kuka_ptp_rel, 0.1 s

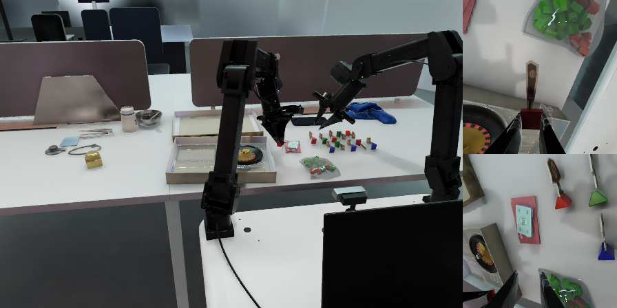R joints 20 100 78 -43 -24 47, 360 -87 103, 16 52 -84, -33 -77 -54, 24. L joints -31 114 98 -80 18 40, 280 75 95, -31 -22 -92, -87 -31 37, 20. Camera -619 366 559, 87 -13 -48, -15 -99 0

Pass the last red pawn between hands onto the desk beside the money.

R: PTP_REL {A1 0.29, A2 -2.67, A3 -4.22, A4 4.20, A5 -1.01, A6 3.17}
R: GRIP(24.5)
L: PTP_REL {A1 -0.32, A2 1.68, A3 2.10, A4 0.01, A5 1.70, A6 -4.11}
L: GRIP(7.6)
